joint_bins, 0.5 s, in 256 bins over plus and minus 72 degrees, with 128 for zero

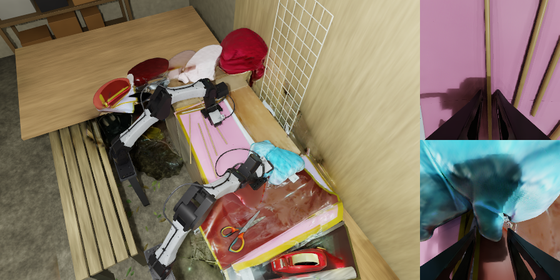R joints 20 128 92 -12 9 10, 551 -111 66, 67 7 -74, 11 -99 1, 52. L joints 5 147 133 -73 12 94, 508 286 34, 7 -21 -98, -100 -1 -7, 25. Camera 107 -501 1195, 24 50 -83, 90 -43 0

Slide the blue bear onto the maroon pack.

129 130 132 124 132 133 85 128 128 128 128 128 128 65
